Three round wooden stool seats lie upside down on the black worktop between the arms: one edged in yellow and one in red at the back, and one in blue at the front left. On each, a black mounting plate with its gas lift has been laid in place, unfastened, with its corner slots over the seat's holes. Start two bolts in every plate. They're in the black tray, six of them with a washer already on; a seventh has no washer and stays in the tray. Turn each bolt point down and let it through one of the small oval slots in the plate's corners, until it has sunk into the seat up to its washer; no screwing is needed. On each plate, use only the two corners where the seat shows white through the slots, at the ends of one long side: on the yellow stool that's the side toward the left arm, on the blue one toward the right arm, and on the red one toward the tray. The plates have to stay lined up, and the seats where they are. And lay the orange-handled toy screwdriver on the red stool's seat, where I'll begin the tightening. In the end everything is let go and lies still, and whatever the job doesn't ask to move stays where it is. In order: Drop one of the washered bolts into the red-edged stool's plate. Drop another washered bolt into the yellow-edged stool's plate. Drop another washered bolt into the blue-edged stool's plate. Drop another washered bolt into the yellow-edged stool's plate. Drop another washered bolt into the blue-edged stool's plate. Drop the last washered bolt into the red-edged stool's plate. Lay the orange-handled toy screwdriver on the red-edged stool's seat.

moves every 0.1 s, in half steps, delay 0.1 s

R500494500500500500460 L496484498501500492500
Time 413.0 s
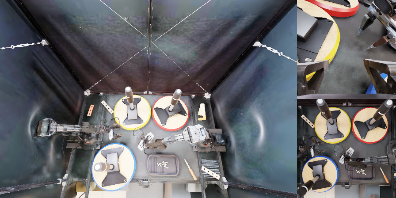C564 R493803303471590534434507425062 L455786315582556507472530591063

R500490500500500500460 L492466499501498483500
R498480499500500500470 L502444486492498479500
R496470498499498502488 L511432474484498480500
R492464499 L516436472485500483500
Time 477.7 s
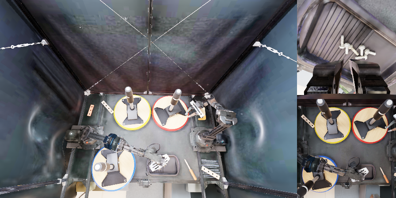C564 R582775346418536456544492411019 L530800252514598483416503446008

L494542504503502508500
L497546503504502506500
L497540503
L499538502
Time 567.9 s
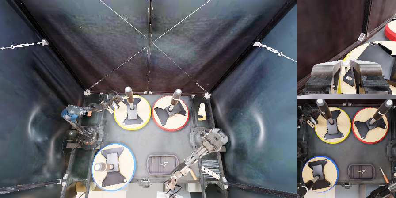C564 R531749188483541411598501482019 L446786393571534562434499575010

L509500495
L505500498
hold
hold
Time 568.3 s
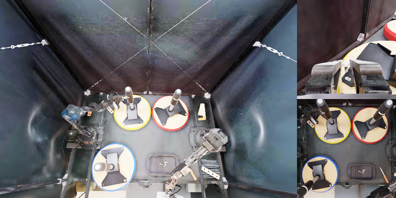C564 R531749188483541411598501482019 L447786392571534561435498576010

hold
L500508496499502502491
L499516493496504505491
L498516495496502505491
L497514497
L496512498497500503491
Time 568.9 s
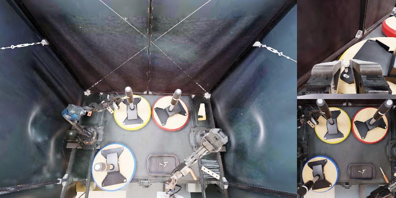C564 R531749188483541411598501482019 L447788391572537560437497578010

L496512498
L496512498
L497508501497498501491
L496508500
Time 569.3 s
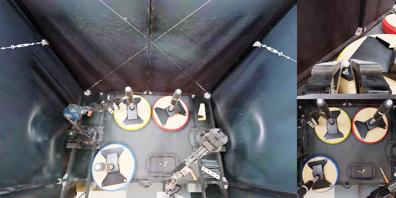C564 R531749188483541411598501482019 L447790391571538559437498578010

L497508501
L497508501
L499504502498498499491
L497506501
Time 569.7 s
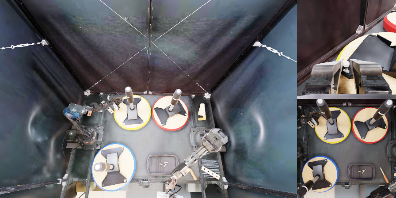C564 R531749188483541411598501482019 L447791391571539559437498577010

L497508501
L498508499
hold
hold
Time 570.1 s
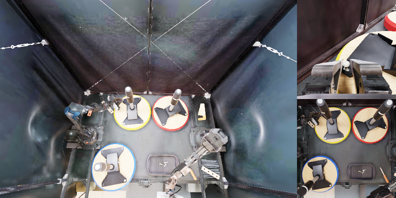C564 R531749188483541411598501482019 L447793391570540559436499577010

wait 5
L498504499
L500502500498500499514
L498504499497500501510
L498502499497500501506
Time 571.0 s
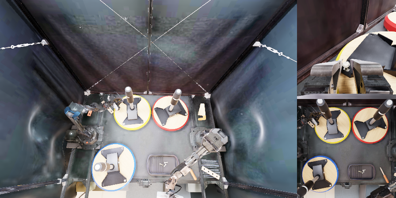C564 R531749188483541411598501482019 L447793391570540559436499577020

hold
hold
hold
hold
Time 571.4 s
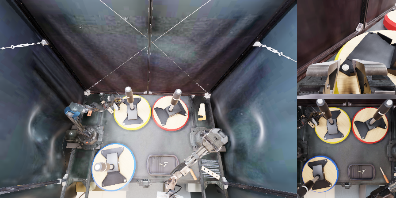C564 R531749188483541411598501482019 L447793391570540558436499577019

hold
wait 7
R501496518504504495500 L496492498
R505486535506508492500 L496480500
R511494557513518486500 L496464505
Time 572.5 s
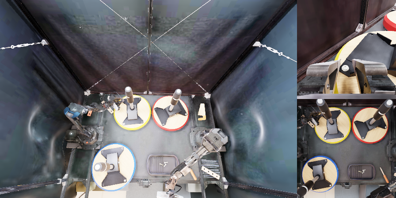C564 R531750189483543411598499481019 L447792391571540558437499577019

R510508578519528480500 L492450514500496500500
R513522582524530480500 L497442533499494502500
R512530579523528482500 L501438544499494502500
R508528558518520488500 L501454538
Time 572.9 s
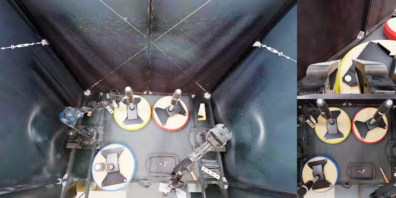C564 R533751200476555420593489465019 L447783394570541559435501576019

R510532559519520486500 L501466538
R511538567521526481500 L502472542
R512546579525530478500 L499482532
R511550581526530479500 L497494518
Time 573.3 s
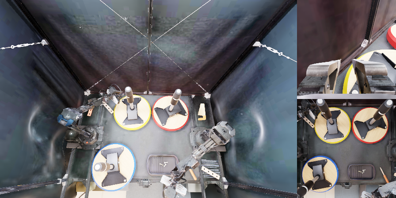C564 R534756210472566431585483449019 L448777400569540560434501576019

R511552583526530479495 L499502508
R513556582527530477495 L498504506
R509540556519518486500 L498504504
R510538554519518486500 L498504506
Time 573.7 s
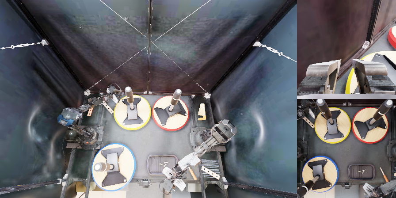C564 R536764222471579447571480432015 L448776401569540560435500576019

R511544561520524483500 L498506506
R511538550517518485500 L498504504
R509540556517518485500
R512550564521524481500
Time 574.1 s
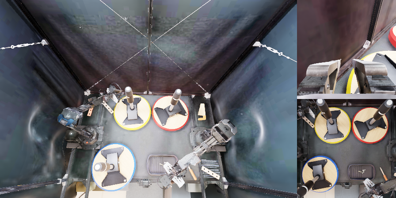C564 R537771231473587459559481421015 L447776401569541560434500575019

R509540551517520485500
R510546554518518484495
R512560564522522479495
R510554552519520482500
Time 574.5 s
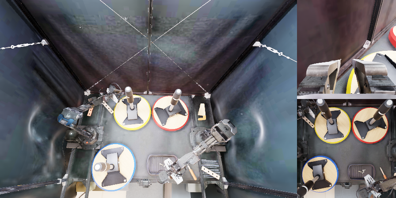C564 R538775238476592469547483414012 L447776402569541560434500575019

R512560555519520480500
R513566562522522479500
R512558555519518482500
R512560553519518482500
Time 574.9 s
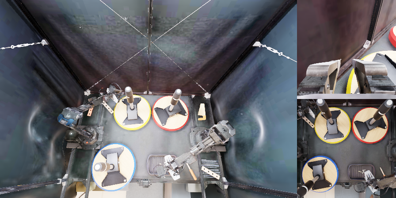C564 R540783246483597481534488407011 L447776402569541560434500575019

R515560547518516484500
R512560549518516484500
R513550542515514485500
R511538531511508489500
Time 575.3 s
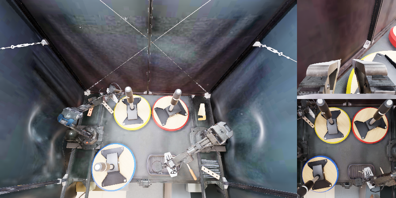C564 R540790253489599490523493403011 L447776402569541560434500575019

R509534525508506492500
R510536522508504492500
R510534522508504492500
R508532521507504494500
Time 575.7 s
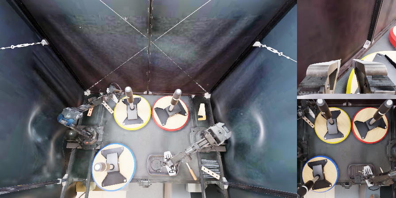C564 R541794255493599493519495402011 L447776402569541560434500575019

R509530519507504494500
R507532518507504494500
R509532519507504494500
R510528517507502494500
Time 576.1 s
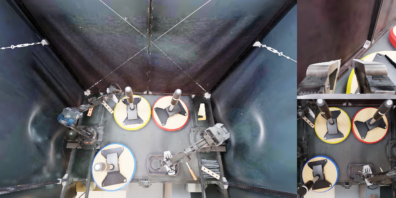C564 R541797256494600495517496402011 L447776402569541560434500575019

R509522515506502496500
R509518515
R510514513
R510514513
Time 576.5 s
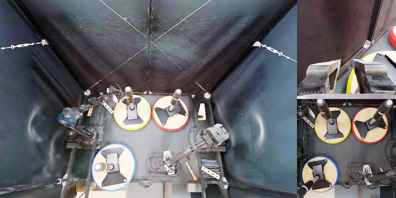C564 R541798257495600496516497401011 L447776402569541560434500575019

R508514512
R510514513
R507512509
R504508506
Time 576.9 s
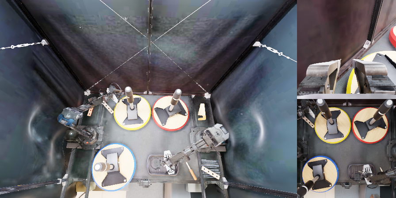C564 R542799258496600497516498401011 L447776402569541560434500575019

R501504503
hold
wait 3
R501512498
R501524498502500496500
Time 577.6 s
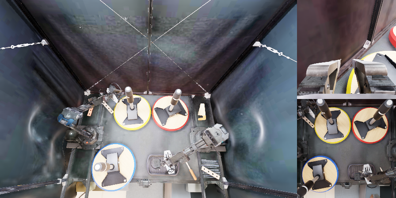C564 R542800259496600498516498401011 L447776402569541560434500575019

R501522498
R501520498
R499516497501500498500
R501518498
